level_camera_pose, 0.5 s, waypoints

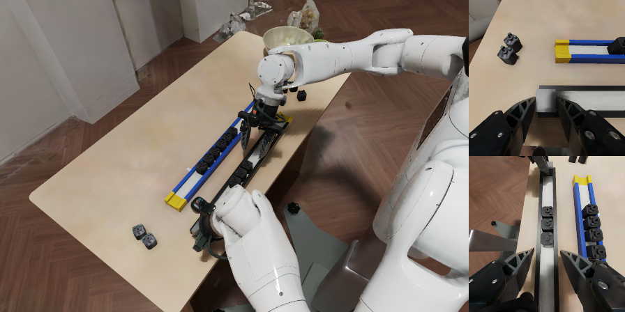R 58 728 594, -23 90 -38, -85 0 53, 51. L -87 765 349, -43 87 26, 53 0 85, 33. Camera 799, 0 78 62, 100 0 0
R514682399477590462415500553051 L478691337457587526553500585033

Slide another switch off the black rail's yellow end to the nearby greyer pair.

R511689393477590463416500554051 L478691337458587526553500585019
